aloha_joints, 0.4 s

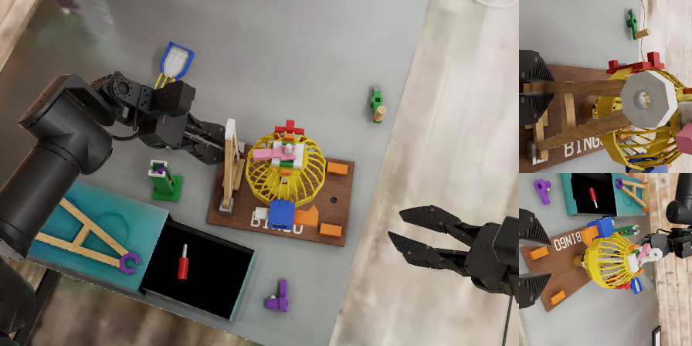R joints -7 -118 43 -141 -73 -14 10, 354 -184 181, 44 69 -57, 84 -54 0, 34. L joints -71 38 -80 -60 31 -4 -70, 529 97 75, -7 -70 -71, -98 19 -9, 12. Camera 154 42 1013, 33 0 -94, -1 -100 0
[-1.233, 0.666, -1.388, -1.049, 0.540, -0.064, -1.227, 0.12, -0.121, -2.059, 0.750, -2.464, -1.268, -0.237, 0.176, 0.31]

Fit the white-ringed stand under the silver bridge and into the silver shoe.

[-1.204, 0.732, -1.387, -1.147, 0.517, -0.104, -1.136, 0.00, -0.121, -2.059, 0.750, -2.464, -1.268, -0.237, 0.176, 0.32]
